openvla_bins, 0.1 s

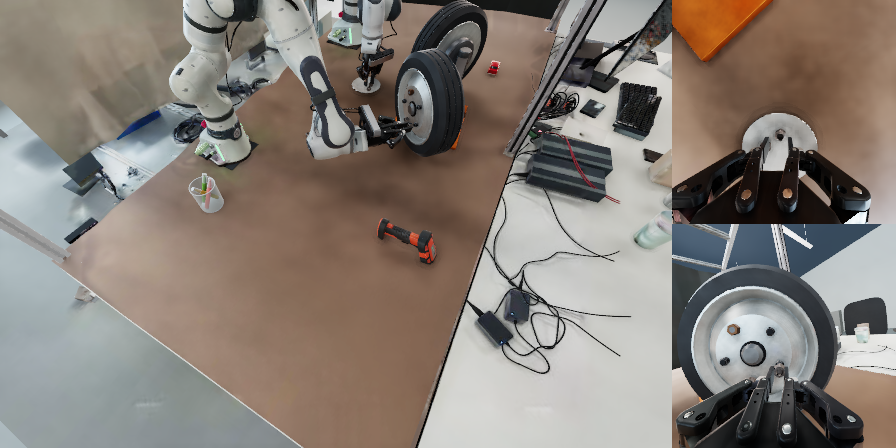R 248 -340 1062, 95 -26 15, 30 88 -37, 20. L 157 -679 1447, 3 54 84, -85 45 -27, 33. Camera 863, -2 -56 -83

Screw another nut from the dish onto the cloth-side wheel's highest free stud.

128 129 128 128 128 128 0 128 128 129 128 128 129 97
